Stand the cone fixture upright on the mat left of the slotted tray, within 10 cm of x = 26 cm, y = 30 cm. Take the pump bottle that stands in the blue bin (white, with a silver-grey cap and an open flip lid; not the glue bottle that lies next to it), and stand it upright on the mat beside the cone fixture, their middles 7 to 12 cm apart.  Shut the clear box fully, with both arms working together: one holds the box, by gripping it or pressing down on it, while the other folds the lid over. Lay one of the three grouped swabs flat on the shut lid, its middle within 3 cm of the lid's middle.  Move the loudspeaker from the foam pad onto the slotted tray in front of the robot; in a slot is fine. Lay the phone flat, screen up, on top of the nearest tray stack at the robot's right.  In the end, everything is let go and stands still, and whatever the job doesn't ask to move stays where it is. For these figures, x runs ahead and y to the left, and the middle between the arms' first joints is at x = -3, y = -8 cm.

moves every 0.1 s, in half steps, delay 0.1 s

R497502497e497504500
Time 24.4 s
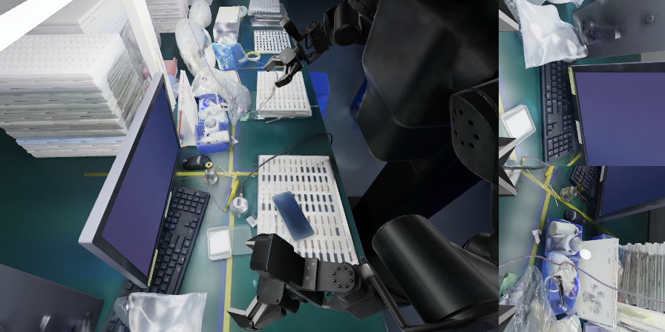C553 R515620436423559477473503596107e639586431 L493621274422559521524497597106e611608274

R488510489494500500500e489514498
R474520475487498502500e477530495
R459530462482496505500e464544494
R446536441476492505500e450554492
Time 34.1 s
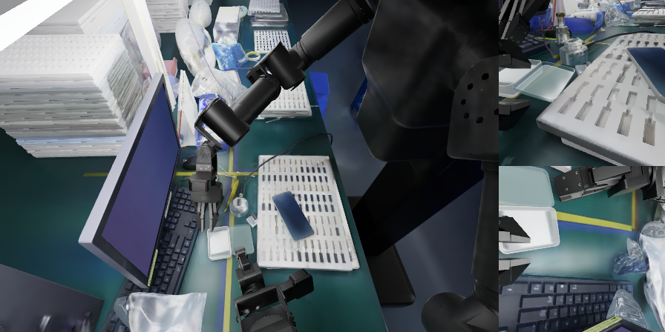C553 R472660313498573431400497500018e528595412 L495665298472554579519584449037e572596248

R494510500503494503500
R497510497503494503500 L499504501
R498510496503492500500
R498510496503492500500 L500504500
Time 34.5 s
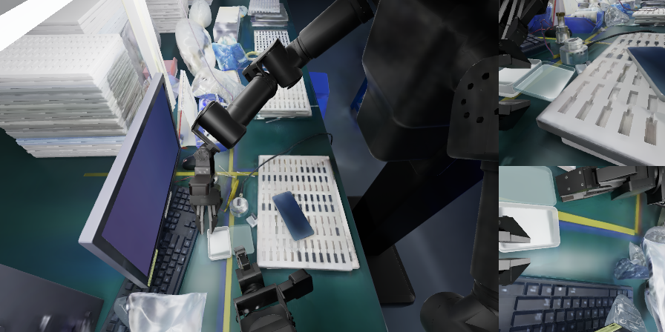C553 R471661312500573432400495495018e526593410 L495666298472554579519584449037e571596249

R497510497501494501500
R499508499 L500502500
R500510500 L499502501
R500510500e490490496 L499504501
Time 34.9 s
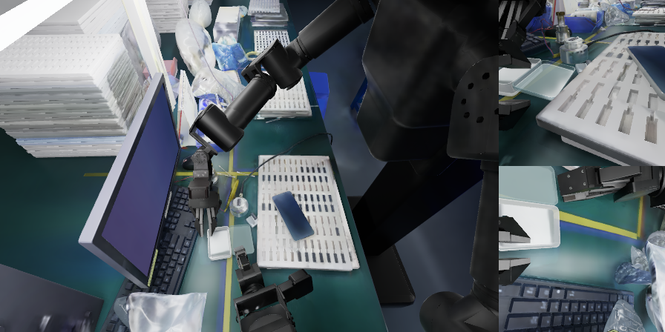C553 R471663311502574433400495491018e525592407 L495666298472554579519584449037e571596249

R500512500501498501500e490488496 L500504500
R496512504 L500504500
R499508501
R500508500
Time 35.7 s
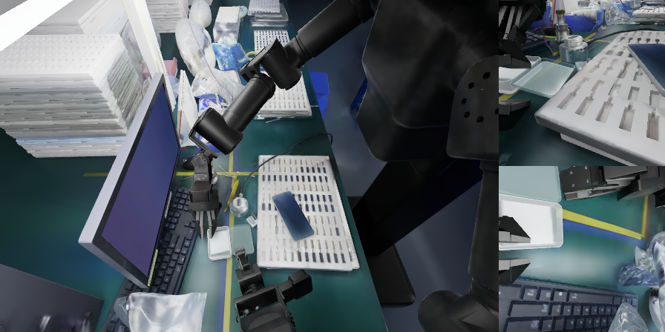C553 R470666311502574433401494490018e524590405 L495667298472554579519584449037e571596249

R501510501 L500504500
R501506501 L500506500
R501504501e493492502 L500508500
R501502501e493492502 L499506501
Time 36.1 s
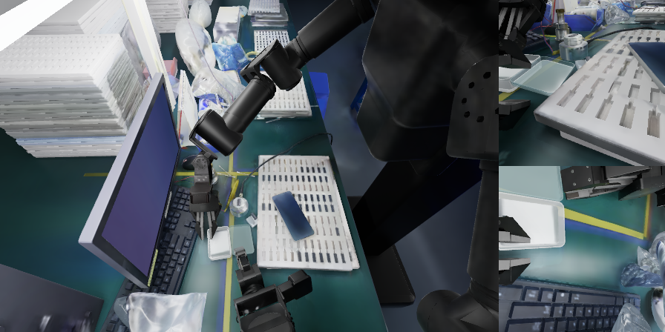C553 R471667310502574433401495491018e524590404 L494668298472554579519584449037e571596249

R497502506 L501508501
R500500500 L500500500
R500500500 L500500500
hold
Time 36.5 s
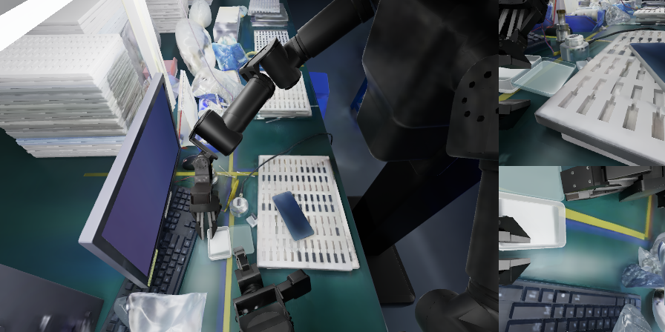C553 R470668311502574433401494490018e524590404 L494668298472554579519584449037e570596250

hold
hold
hold
hold
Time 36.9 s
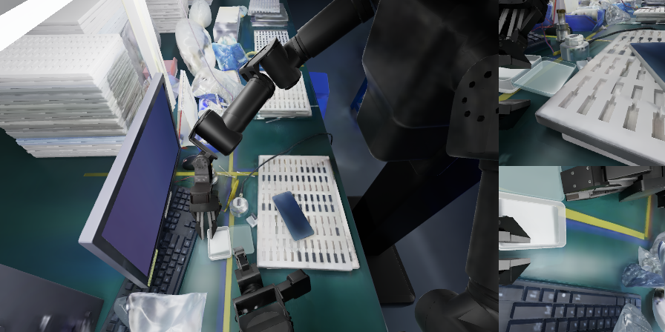C553 R470667311502574433401494490018e524590404 L494668298472554579519584449037e570596250

hold
hold
R500500500501500501483 L504500501
R500500500501500501483 L506498503
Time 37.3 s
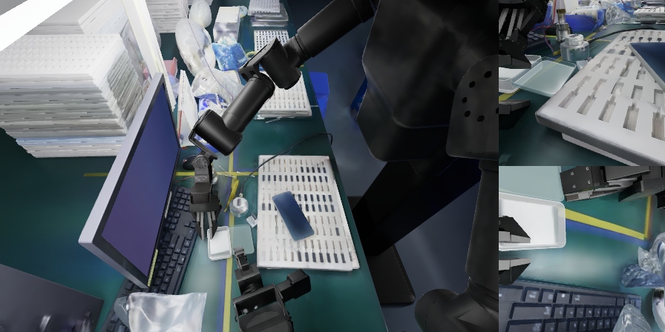C553 R470667311502574433401494490013e524590404 L494668298472554579519584449037e570597250

R500500500500500500492 L505498510
L499500518
L495500526
L494498530
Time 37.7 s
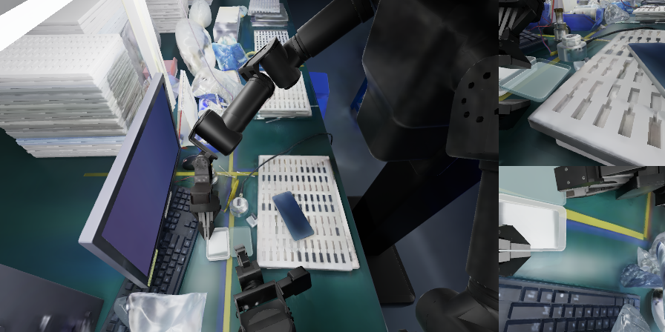C553 R470667311502574433401494490002e524589404 L494668301472555579519584449037e571597250

L499494521504492487500
L503488514508482474500
L502486504507476469500
L501486501507476469500
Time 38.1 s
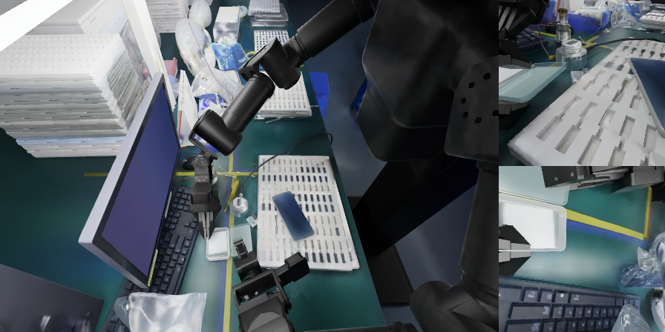C553 R470667311502574433401494490002e524589404 L494666305473556578533582453036e572600253

L499486499507476469500
L497488497507476469500
Re493492502 L497488497507476469500
Re492490503 L497488500506476470500
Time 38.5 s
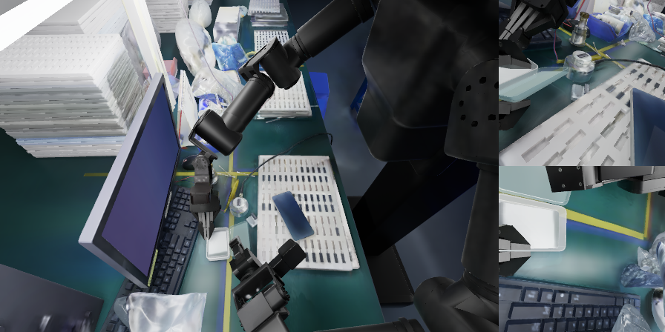C553 R470667311502574433401494491002e523589404 L494663304473559576559572465036e575602254

L496488502506476470500
L493486499507476469500
L489484498506476470500e517496494
L489484498506476470500
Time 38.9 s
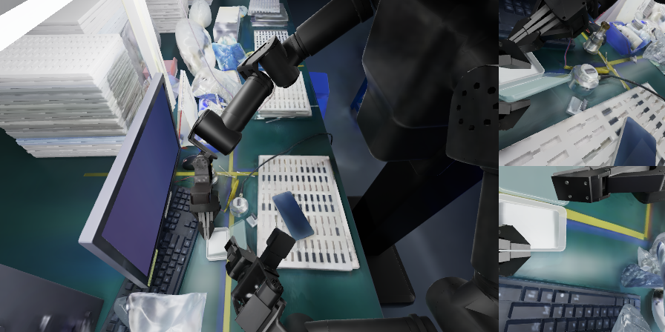C553 R470667311502574433401494490002e523588404 L492661304474562574579557480036e580602254

L490488496506476470500
L486488495506476470500
L481488496506474473500
L480488498506474473500
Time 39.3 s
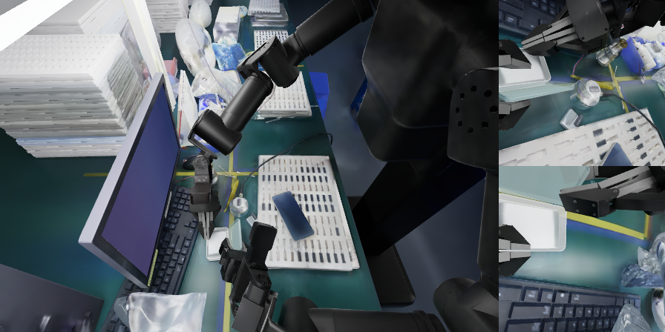C553 R470667311502574433401494490002e522588404 L489659303475565572592538498036e583602254

L483492498506476473500
L483494498505480480500
L483494498504484484500
L489496500503490491500
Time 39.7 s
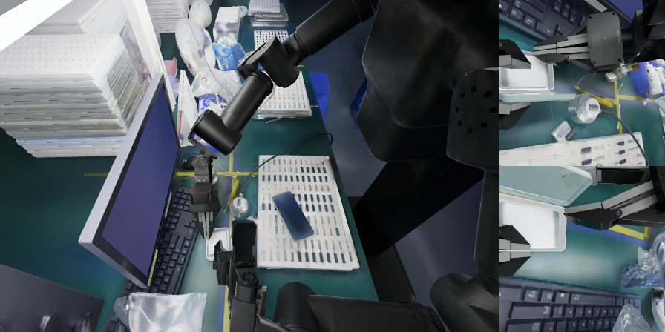C553 R470667311502574433401494490002e522588404 L486658302476567570597521514036e583604256

L489496500501492493500
L489498498502488489500
L487496499504486487500
L489498498504486487500
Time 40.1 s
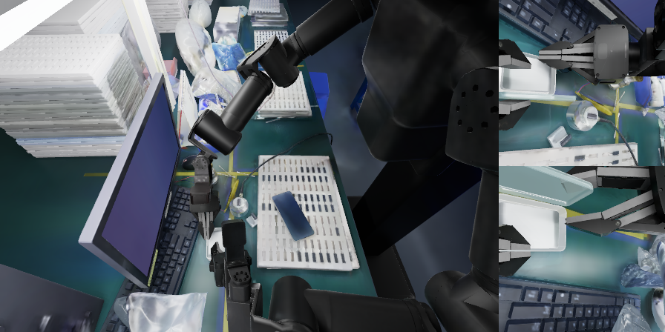C553 R470667311502574433401494490002e522588404 L485659301476568569597512521036e582604257

L490498499501492493500
L493496499
L497498500
hold
